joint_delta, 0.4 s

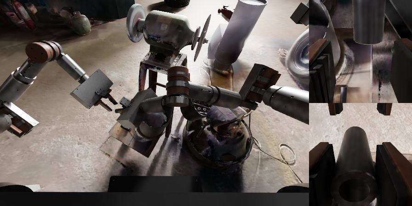R joints -29 92 26 -99 34 75 33, 459 130 390, 34 66 -66, 89 -45 1, 21. L joints -127 -63 125 -114 -81 94 43, 494 191 375, -29 -57 -77, -89 45 1, 31. Torso joints 232. Base. Camera 156 -2 856, 59 1 -81, 0 -100 -1

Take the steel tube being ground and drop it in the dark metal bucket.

R501497501493502504502494 L499504500502495500503499
